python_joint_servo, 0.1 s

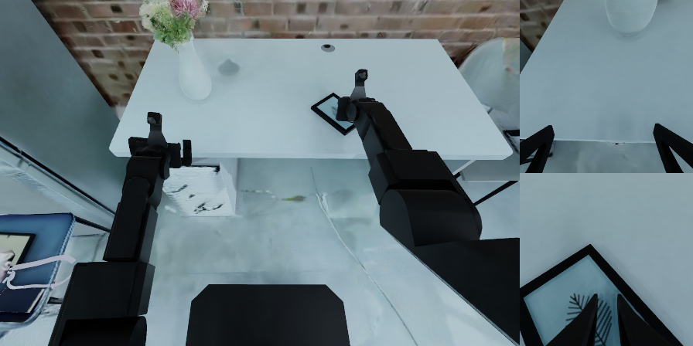R joints -39 5 0 -38 -4 3 24, 782 -247 26, 80 0 -61, -1 -100 -1, 19. L joints 7 -9 1 85 0 1 -35, 613 285 49, 83 12 -54, 4 -99 -14, 99. Torso joints 60. Base. Camera 217 25 561, 51 0 -86, 0 -100 0
right.servo_j([-0.675, 0.084, 0.006, -0.660, -0.070, 0.054, 0.419])
right.gripper.move(0.019)
left.servo_j([0.119, -0.157, 0.013, 1.489, 0.008, 0.014, -0.618])
left.gripper.move(0.099)
torso.move(0.060)
base.move(0.000, 0.000, 0.000)

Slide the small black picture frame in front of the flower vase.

right.servo_j([-0.689, 0.084, 0.009, -0.632, -0.070, 0.055, 0.392])
